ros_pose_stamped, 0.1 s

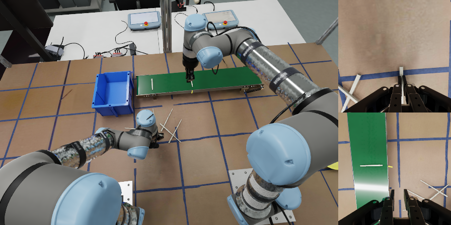R 564 -87 242, 0 0 -100, -100 1 0, 22. L 326 132 14, -1 1 -100, 7 100 1, 6. Camera 9 54 946, 46 -3 -89, -10 -100 -2
right_pose: {position: {x: 0.5644, y: -0.0872, z: 0.2416}, orientation: {x: -0.705, y: 0.709, z: 0.002, w: 0.000}}
right_gripper: {position: 0.0217}
left_pose: {position: {x: 0.3255, y: 0.1320, z: 0.0140}, orientation: {x: -0.035, y: -0.999, z: -0.003, w: 0.004}}
left_gripper: {position: 0.0059}

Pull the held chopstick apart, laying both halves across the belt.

right_pose: {position: {x: 0.5644, y: -0.0871, z: 0.2415}, orientation: {x: -0.705, y: 0.709, z: 0.002, w: 0.000}}
left_pose: {position: {x: 0.3261, y: 0.1318, z: 0.0174}, orientation: {x: -0.033, y: -0.999, z: -0.003, w: 0.003}}
left_gripper: {position: 0.0002}
